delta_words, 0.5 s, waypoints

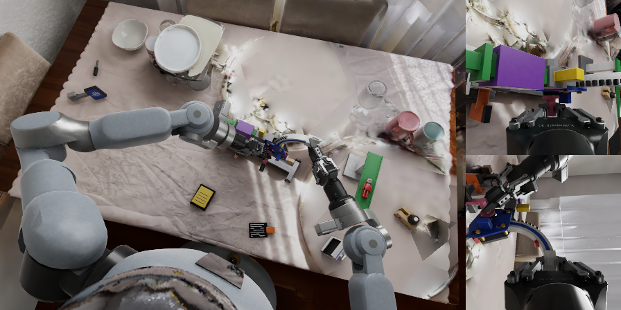R 216 779 321, -35 4 94, 3 -100 6, 20. L 110 908 328, 71 70 -8, 67 -70 -26, 16. Camera 1011, 0 94 35, 100 0 0

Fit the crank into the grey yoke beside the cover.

R right 0 close 11 L right 3 away 5 tipaway 1 tipleft 1 close 6
